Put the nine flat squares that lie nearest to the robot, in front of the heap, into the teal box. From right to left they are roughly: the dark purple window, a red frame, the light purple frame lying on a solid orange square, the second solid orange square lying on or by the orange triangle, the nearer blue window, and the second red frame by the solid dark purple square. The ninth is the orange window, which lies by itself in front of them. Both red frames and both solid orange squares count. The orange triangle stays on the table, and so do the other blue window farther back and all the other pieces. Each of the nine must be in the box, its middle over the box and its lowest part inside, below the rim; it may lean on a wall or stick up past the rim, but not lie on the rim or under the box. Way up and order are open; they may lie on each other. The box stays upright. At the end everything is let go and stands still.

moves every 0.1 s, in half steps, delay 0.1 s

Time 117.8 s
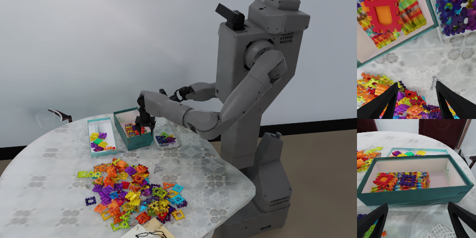C535 R462793699413537469467500594090e614781747 L457796640499600492600500493057e538734571

L536514430496510501500e537476441
L538518431496512501500e536474443
L537512433496512501500
L529506432495510502500
L531510433495512502500
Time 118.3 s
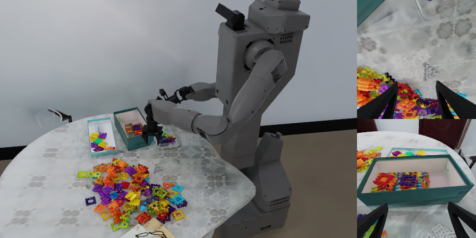C535 R462793699413537469467500594090e614781747 L466800624497599489598501482057e548731559

L535514434496512501500
L540518432494512500500
L538518431493512502500
L540518436496512501500
L540518436496510501500
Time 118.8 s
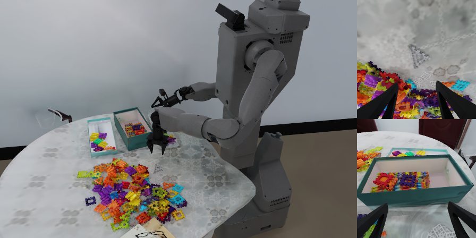C535 R462793699413537469467500594090e614781747 L474804609494599486596501470057e559728549

L539518433496510501500
L539518433496512501500
L539516433494512500500
L539516433494512500500e563504474
L538516437496510501500e564508477
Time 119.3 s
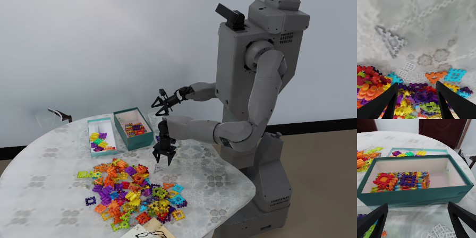C535 R462793699413537469467500594090e614781747 L482808593491598482591500459057e571726541

L546524438496508501500
L549524437496510499500
L540518436496510501500
L539516435496508501500
L525510460e539502491
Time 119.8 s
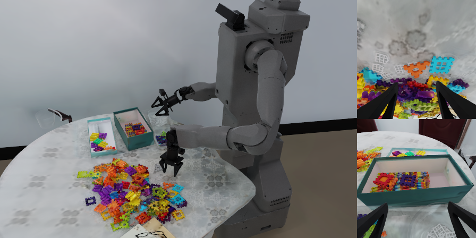C535 R462793699413537469467500594090e614781747 L491813578488597480588501452057e584725536

L525512467498504499500e536506494
L526520469498506499500
L529520468498506499500
L521510472
L514512480
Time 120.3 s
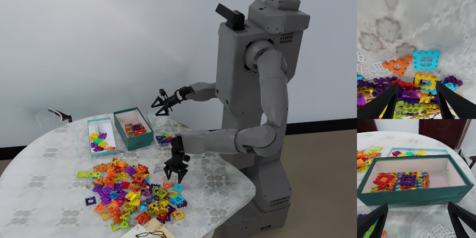C535 R462793699413537469467500594090e614781747 L496816570488597479586500449057e591725534

L510514484
L509516488
L511516487
L507510492
L505510493
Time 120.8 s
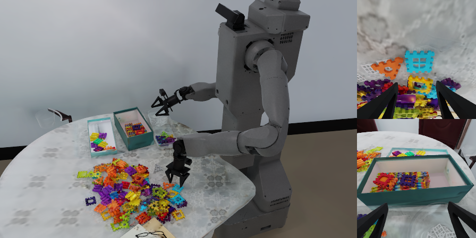C535 R462793699413537469467500594090e614781747 L497819569487597480585500448057e593725534

L504512495
L503516497
L503516497e504516506
L503510499e504514506
L508508503
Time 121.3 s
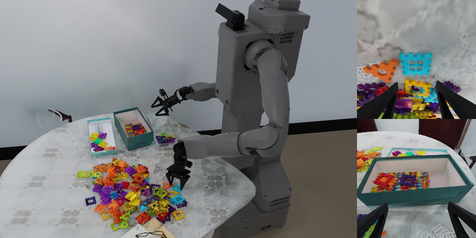C535 R462793699413537469467500594090e614781747 L497821568487597480586501448057e594726534

L504502501
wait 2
L504508501
L505516504499498497500
L503520503
L503520503
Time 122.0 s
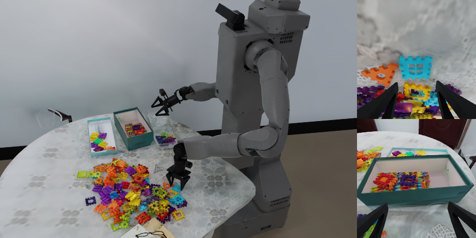C535 R462793699413537469467500594090e614781747 L498823568488597479586499449057e594728535

L502518501
L501520498
L501518498
L502512501
L502506501500500500479
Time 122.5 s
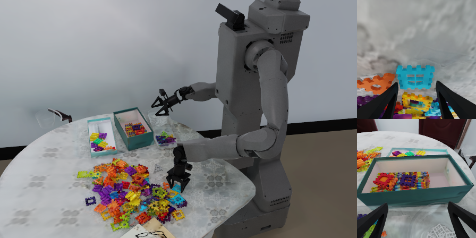C535 R462793699413537469467500594090e614781747 L498827568489597479586499449057e593729536

L500504500499500502479
L500504500500500500490
L503504499500500500490
L502504501500500500490
L502498501
L502492501
L502480501
L500470500
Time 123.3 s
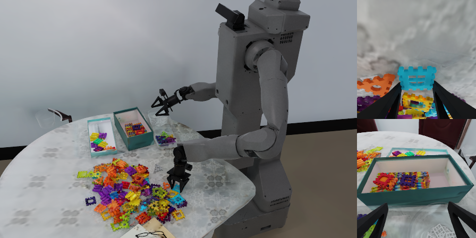C535 R462793699413537469467500594090e614781747 L498827569489597479586499448047e593729535

L499462497
L498460495
L497472497
L496486499
L498494499
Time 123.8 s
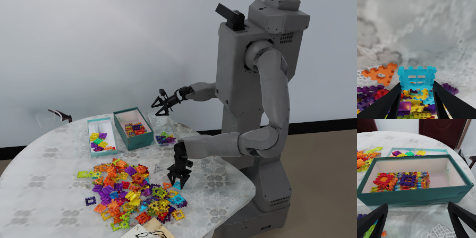C535 R462793699413537469467500594090e614781747 L499821568488597479586499449047e594727534

L500494500
L500494500
L499496502
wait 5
L493486506
L490476516
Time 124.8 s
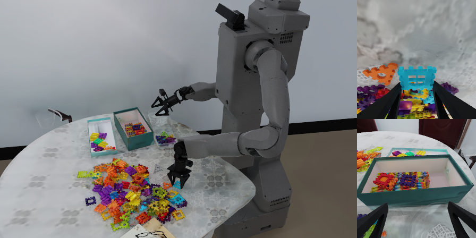C535 R462793699413537469467500594090e614781747 L499821569489597479586498449047e593727535

L477470534502496501490
L468470548502492501490
L461476565504492501490
L461480571504492501490
L463482565504492499490
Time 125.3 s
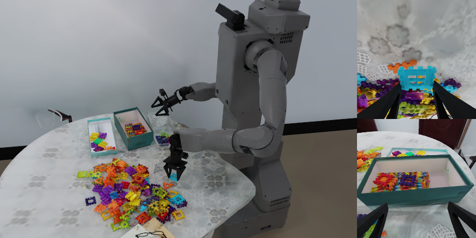C535 R462793699413537469467500594090e614781747 L493814579491597479589498455047e586728537

L462484563504492499490
L461482560504490501490
L461484560504488501490e455528530
L463484561504488499490e454526532
L464488563506488500490
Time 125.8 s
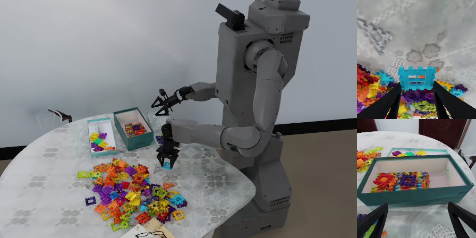C535 R462793699413537469467500594090e614781747 L484808592492598482593500462047e576733542

L470492564505488498490
L467488562505488498490
L463484561504488499490
L458480561504486501490
L461482560504486499490
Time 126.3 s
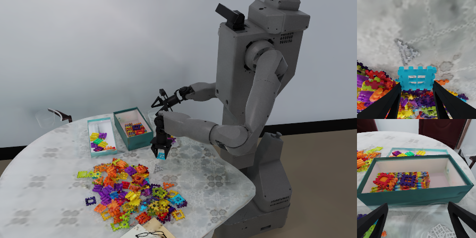C535 R462793699413537469467500594090e614781747 L476804608496599485597500474047e563736551

L462484563504488499490e443492532
L462484563504488499490e443488532
L457478559504488501490
L457478559506488502490
L467484562504488499490
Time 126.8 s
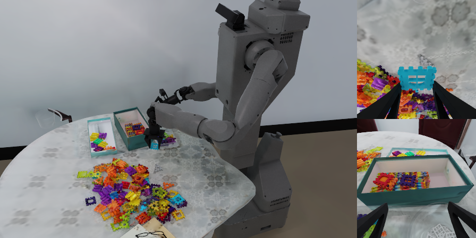C535 R462793699413537469467500594090e614781747 L467800621498599488599500484047e551736559

L467486562504488499490e448488538
L464486563504490499490e447482540
L457480559502490501490
L457482559502488501490
L462490563504490499490
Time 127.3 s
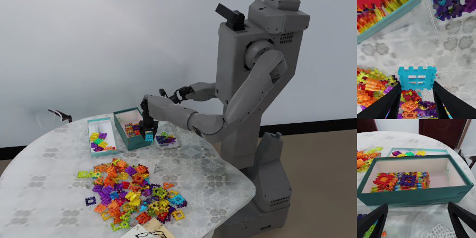C535 R462793699413537469467500594090e614781747 L458797637500600492600500496047e539734570

L465496566504492499490
L466498564503492499490e455490552
L466500564e454486556
L458496561
L458498563
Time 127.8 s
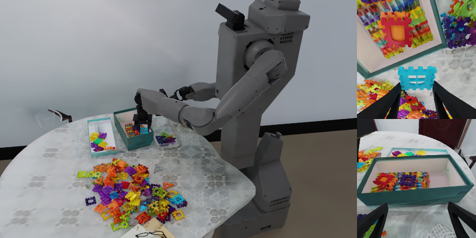C535 R462793699413537469467500594090e614781747 L451796651502600495600498501047e530734581

L476502542
L484516532
L485528524
L482532521
L494534517e494504521
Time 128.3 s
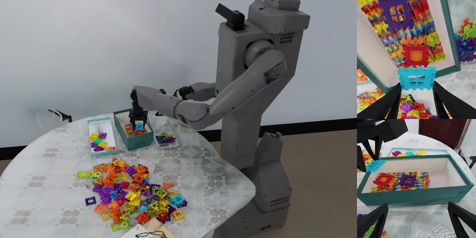C535 R462793699413537469467500594090e614781747 L444799660501600495600499502047e525734591

L500528513e496504511
L501522503
L496518499
L494518498
L496518499
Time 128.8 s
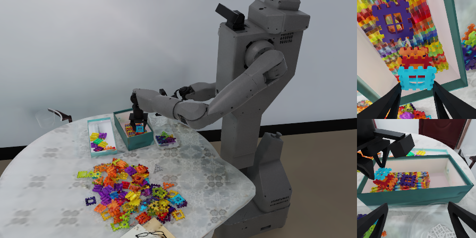C535 R462793699413537469467500594090e614781747 L444804662501600495600499501047e525736594

L499520502
L501518503
L499512502499500502516
L500508500499500502516
L498504499498500499512
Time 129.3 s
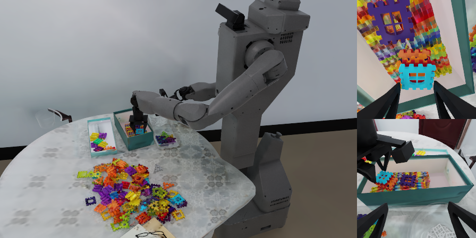C535 R462793699413537469467500594090e614781747 L444807662501600495600499501060e525737595

hold
hold
hold
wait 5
L501490498
L501480498
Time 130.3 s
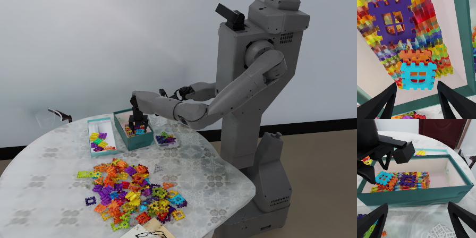C535 R462793699413537469467500594090e614781747 L444807662501600494600499501061e525737596

L500460494
L502444490
L504440478
L506442472
L510448467
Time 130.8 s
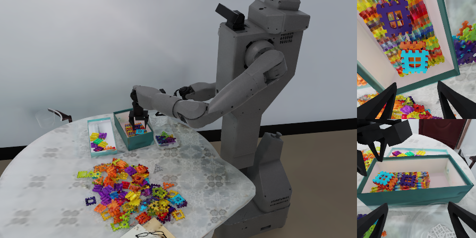C535 R462793699413537469467500594090e614781747 L445797660502600494600498500061e524732591

L513450464
L509470476
L502488488e500482483
Le498488493
L503500503
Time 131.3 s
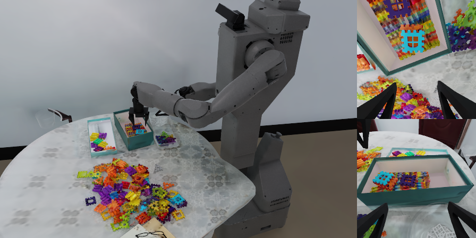C535 R462793699413537469467500594090e614781747 L447789655501600494600499501061e525727584

hold
hold
hold
hold
hold
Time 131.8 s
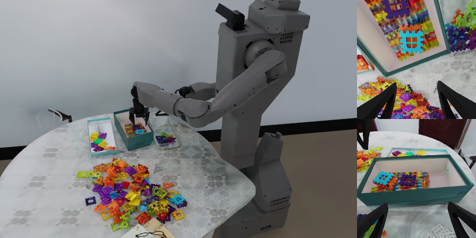C535 R462793699413537469467500594090e614781747 L447789655501600494600499501061e525727584

hold
hold
hold
hold
hold
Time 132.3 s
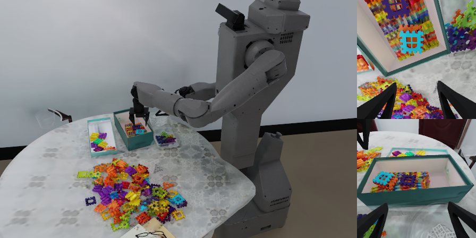C535 R462793699413537469467500594090e614781747 L447789655501600494600499501061e525727584

hold
hold
hold
hold
hold
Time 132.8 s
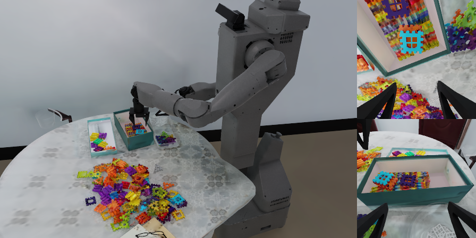C535 R462793699413537469467500594090e614781747 L447789655501600494600499501061e525727584

done
